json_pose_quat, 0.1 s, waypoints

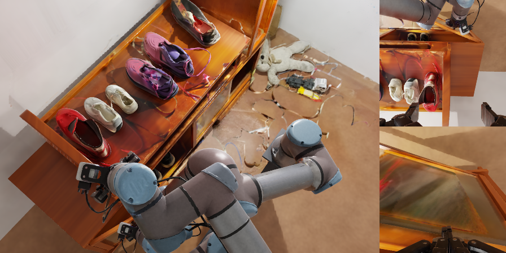R 365 367 386, 54 -4 -84, 7 100 0, 0. L 367 311 1001, 49 -1 -87, 0 100 -1, 88. Camera 45 376 1871, 25 -33 -91, -79 -61 0
{"right": {"position": [0.365, 0.367, 0.386], "rotation": [0.285, 0.034, 0.958, -0.009], "gripper": 0.000}, "left": {"position": [0.367, 0.311, 1.001], "rotation": [0.254, 0.000, 0.967, -0.006], "gripper": 0.088}}

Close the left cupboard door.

{"right": {"position": [0.385, 0.357, 0.386], "rotation": [0.315, 0.024, 0.949, -0.008]}}
